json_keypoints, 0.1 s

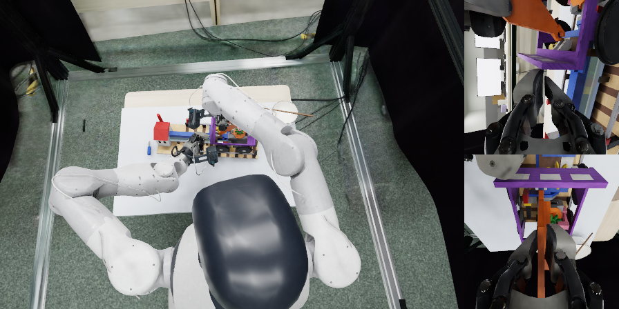R 499 16 187, 1 -8 -100, 100 -9 1, 8. L 487 96 140, 77 -56 -32, -43 -7 -90, 0. Camera 9 16 1235, 33 -2 -94, -5 -100 0
{"right": {"points": [498.0, 26.2, 306.8, 484.8, 17.3, 187.0, 512.9, 14.8, 187.4]}, "left": {"points": [394.8, 163.1, 178.3, 482.5, 95.3, 131.4, 491.0, 96.7, 149.4]}}

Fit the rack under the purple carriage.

{"right": {"points": [497.1, 28.9, 302.5, 488.2, 19.2, 182.8, 508.1, 17.4, 183.1]}, "left": {"points": [394.7, 163.0, 178.4, 482.4, 95.1, 131.5, 490.9, 96.6, 149.5]}}
